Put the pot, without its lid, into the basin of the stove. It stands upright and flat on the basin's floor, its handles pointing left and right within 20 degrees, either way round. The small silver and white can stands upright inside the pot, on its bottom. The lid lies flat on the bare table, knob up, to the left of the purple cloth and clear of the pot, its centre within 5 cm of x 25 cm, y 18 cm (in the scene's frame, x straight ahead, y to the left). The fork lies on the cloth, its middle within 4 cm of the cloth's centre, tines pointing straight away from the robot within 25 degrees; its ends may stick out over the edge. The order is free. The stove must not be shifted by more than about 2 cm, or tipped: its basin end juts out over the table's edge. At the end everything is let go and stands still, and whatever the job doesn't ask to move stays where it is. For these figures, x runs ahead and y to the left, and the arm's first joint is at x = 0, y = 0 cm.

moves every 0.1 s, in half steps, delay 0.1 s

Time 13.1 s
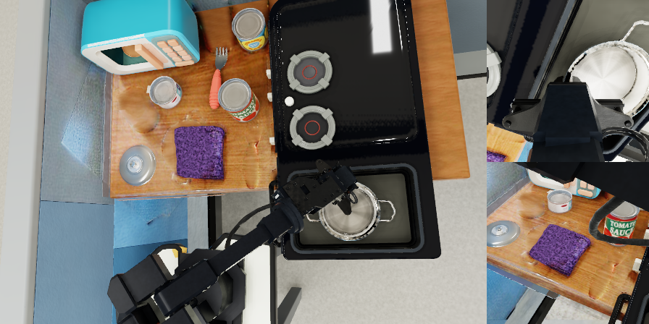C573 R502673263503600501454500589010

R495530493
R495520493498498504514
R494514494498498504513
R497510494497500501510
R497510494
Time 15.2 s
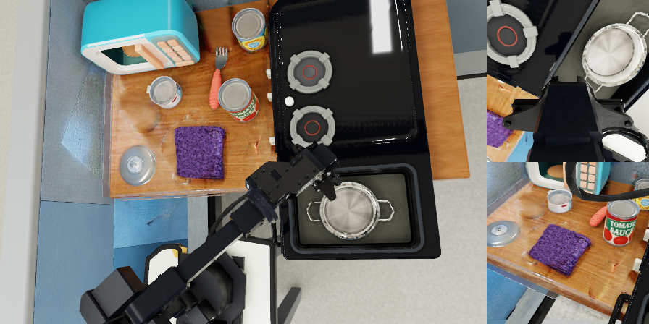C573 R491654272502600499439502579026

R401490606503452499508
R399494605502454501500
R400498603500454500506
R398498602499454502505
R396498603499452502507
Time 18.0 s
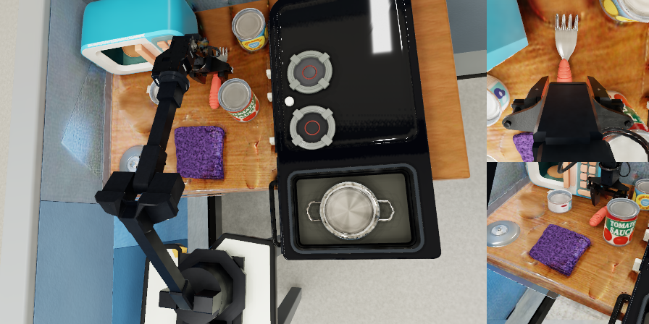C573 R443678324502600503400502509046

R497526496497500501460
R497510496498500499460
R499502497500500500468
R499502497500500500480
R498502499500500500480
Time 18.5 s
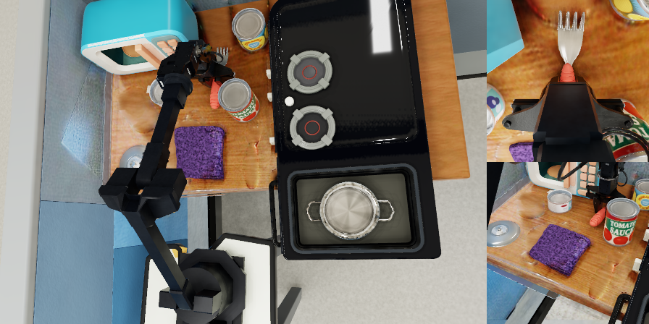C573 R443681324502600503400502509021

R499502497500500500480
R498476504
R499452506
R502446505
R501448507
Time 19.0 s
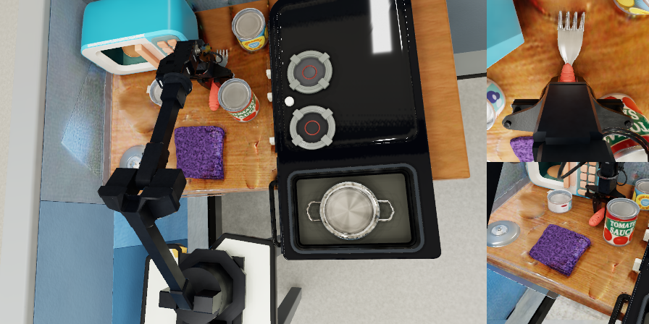C573 R442678322501600499400502508021

R499462506
R502478505
R502488505
R502488505
R502488505
R502488505
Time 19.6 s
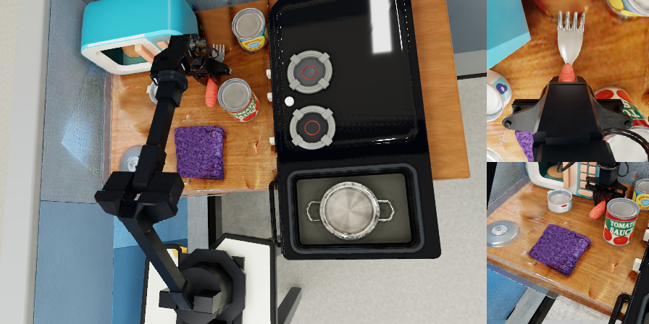C573 R442674323502600501400501508021

R503492504
R501494503
R501496503
hold
hold
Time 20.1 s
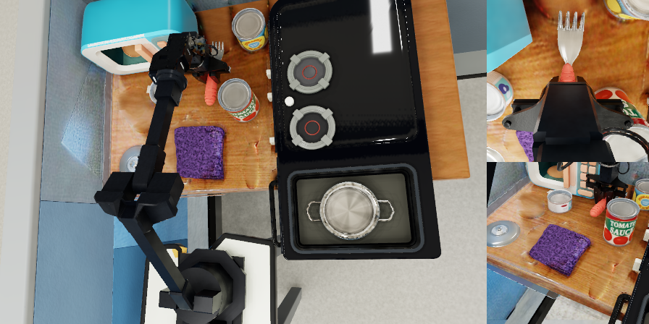C573 R442673323502600502400501508021

hold
R497474496
R497450492
R487440448
R474440403
R467466374500498500490
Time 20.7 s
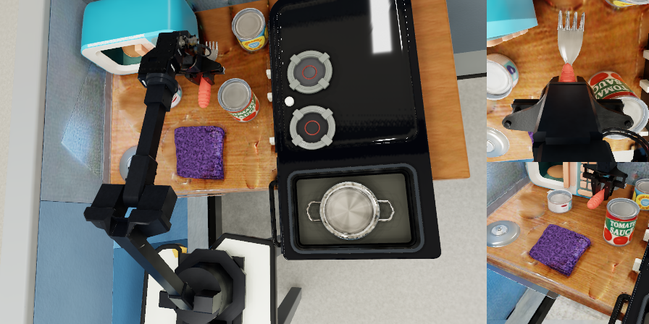C573 R440663313501600501400501508021

R464486370
R468518372
R470540378500498500490
R478564414
R485580447
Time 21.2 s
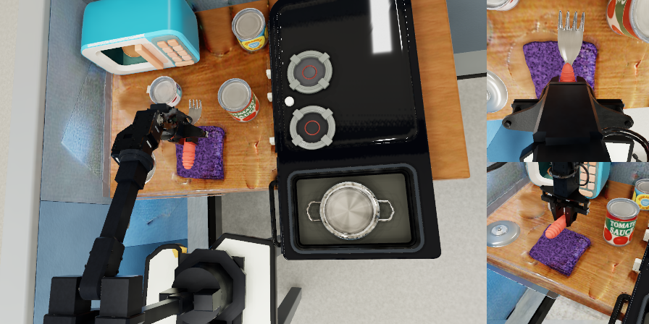C573 R433668286502600503400502505021

R493570474
R497554485
R498538490
R498528490
R500518491496502500520
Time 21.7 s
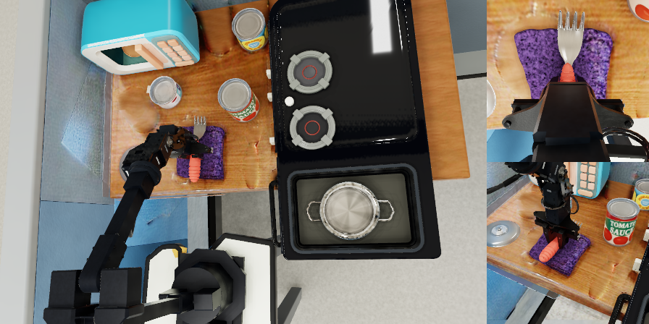C573 R432677284502600504400501505021

R500512491497502501520
R500510491497502501515
R499510493
R500508491
R500508491
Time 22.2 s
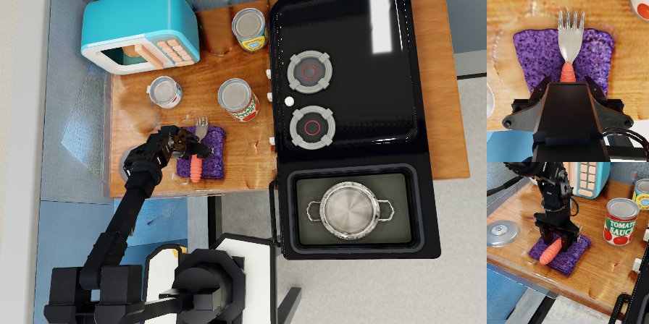C573 R432678284502600504400501505039

R499508493
R499504497
hold
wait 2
R500472504
R498442508
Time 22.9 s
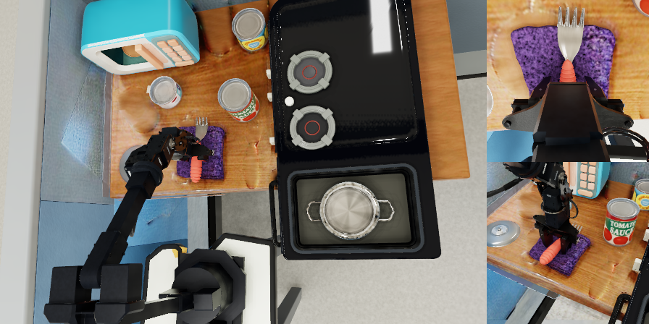C573 R432678282501600499400501506039

R480414530500492500500
R463390557507484499500
R439420585509450500500
R423454604506422501500
R420490609503412499493
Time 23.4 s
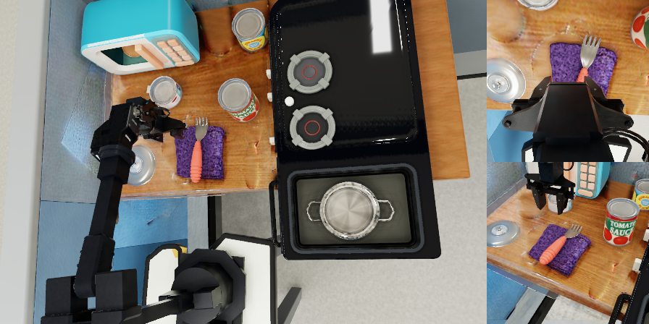C573 R421659297500600503403501476039

R420512605499412497493
R436532584499444497495
R450550564500476500500
R474550532498490499500
R493540512
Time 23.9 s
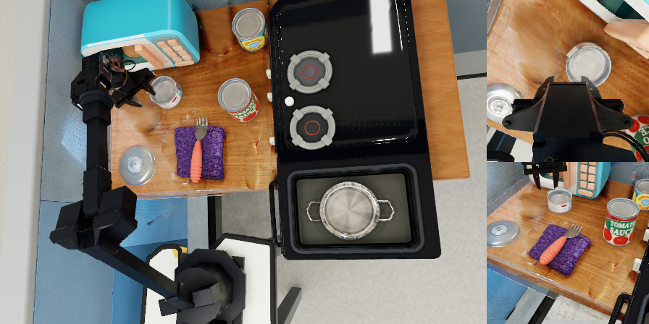C573 R407668314500600501420501440032

R499516506
R500502504
hold
hold
hold
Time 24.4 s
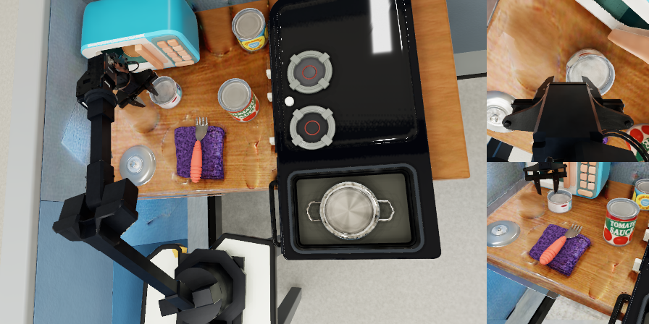C573 R407669315500600502420501439032

R499514502
R500532500
R501538498
R502536496
R501520498498498499468
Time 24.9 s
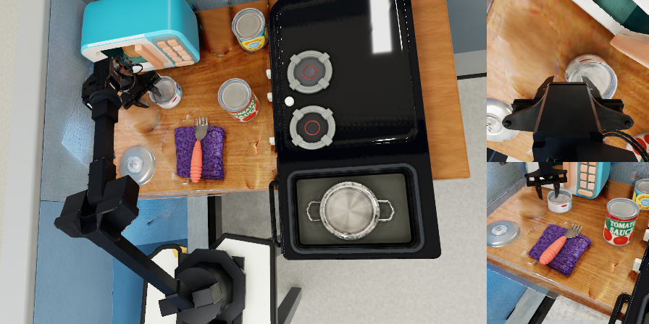C573 R407675316500600503421502439032

R502508496498500499468
R501502498500500500482
R502504496498500499493
R502504496498500499493
R502504496498500499493
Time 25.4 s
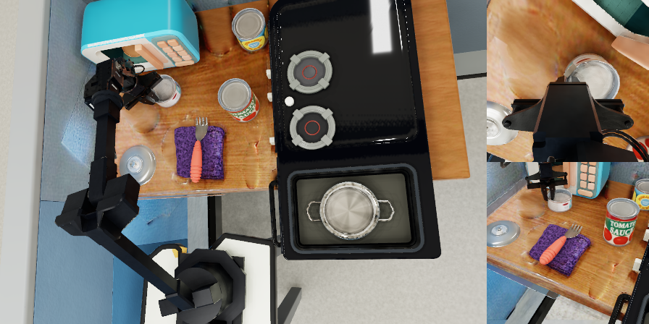C573 R407675316500600504421502438008

R504484497
R505466498
R504450500
R506442506
R504442514505500503493
R502450513508500502493
R503468511506502501493
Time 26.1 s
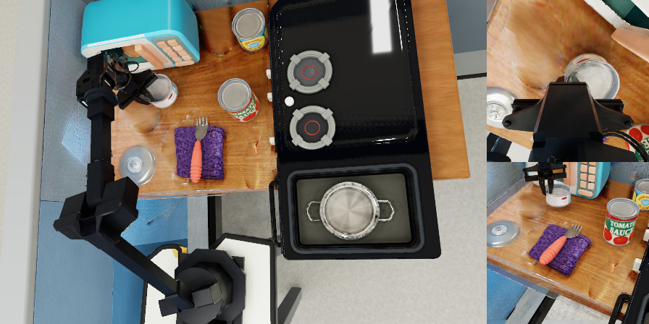C573 R407669315501600499422500437008

R501478507
R503482508
R501482507
R501482507
R501482507
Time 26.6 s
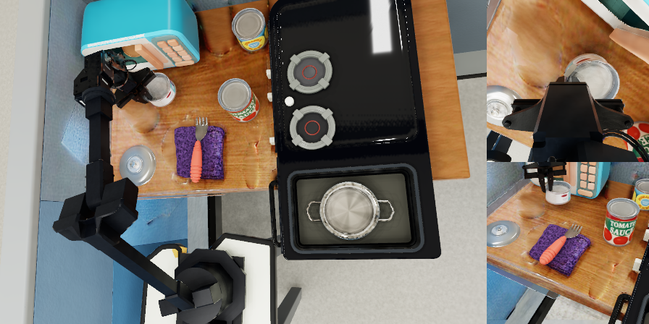C573 R407667315501600500422500437008

R502486505
R501492503
R501496503
hold
hold
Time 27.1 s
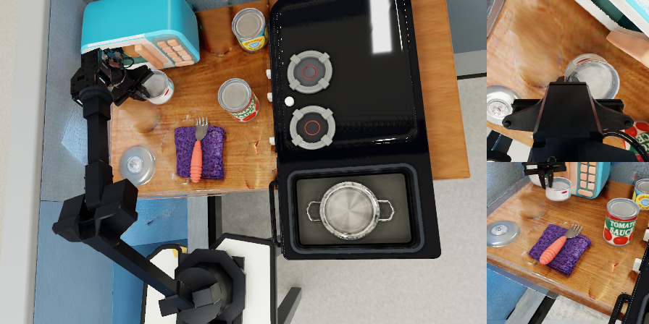C573 R407666316500600501422501437008

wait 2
R517490480500506500493
R536480458500514500493
R567468429500524500493
R593466414502530501493
R611470409502536501493
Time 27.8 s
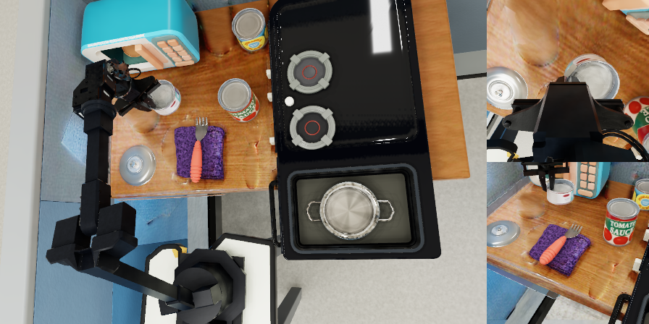C573 R418660304500600501415501447008

R619476416502540501493
R623488420500546500493
R627496422500550500493
R627500427500546500493
R631502427500544500493
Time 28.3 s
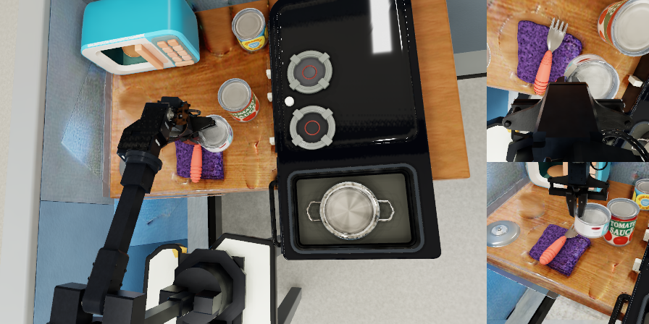C573 R448656285500600501402500482007

R633504428500542500493
R631506427498540499493
R631508424498540499493
R629508423498542499493
R630514421497546501493
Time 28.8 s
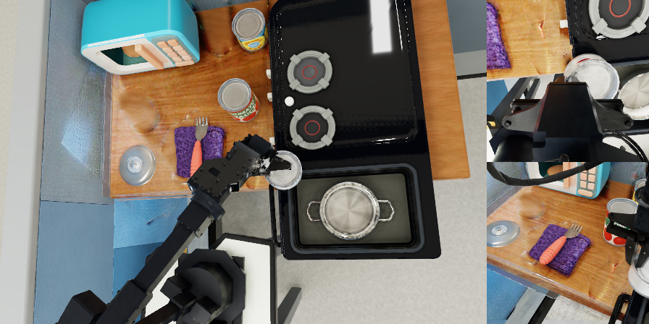C573 R479656268501600502401501515007

R631520424499550502493
R602550441499532502493
R571574456497512501493
R533576477
R507568488
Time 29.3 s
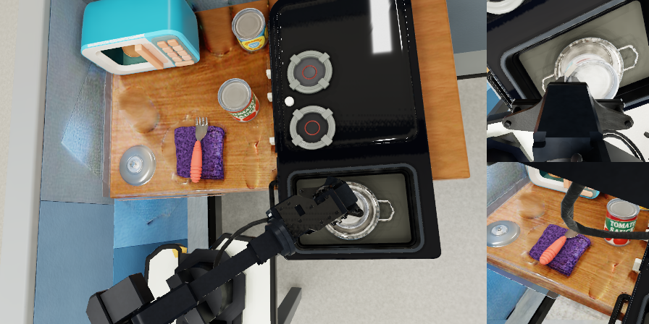C573 R502665257503600503407502537007

R494550494
R492534494
R496520495498498504514
R496512495498498504513
R494510494499500502510
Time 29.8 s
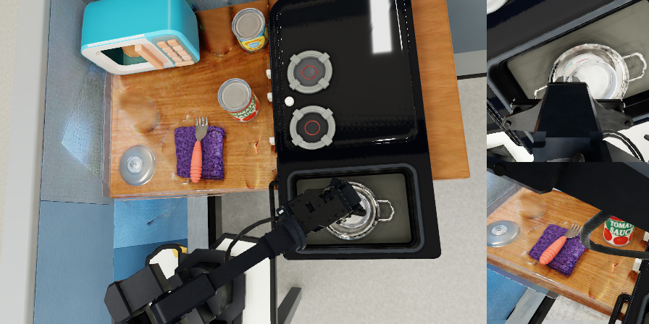C573 R502671257503600502407502537018

R496510495
R496512495
R494512494
R496508495
R496506498
